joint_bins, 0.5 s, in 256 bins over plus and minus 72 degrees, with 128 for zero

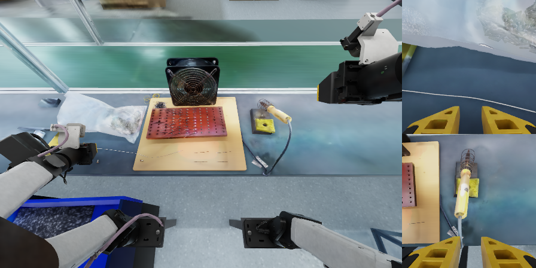R joints -13 77 99 -82 -6 -10, 281 -278 314, 51 -1 -86, -2 -100 0, 17. L joints 48 77 32 -6 24 38, 264 427 72, 69 18 -70, 9 -98 -15, 18. Camera 45 4 550, 50 1 -87, 1 -100 -1

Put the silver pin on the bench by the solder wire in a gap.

128 128 128 128 128 128 48 137 133 109 156 131 123 49
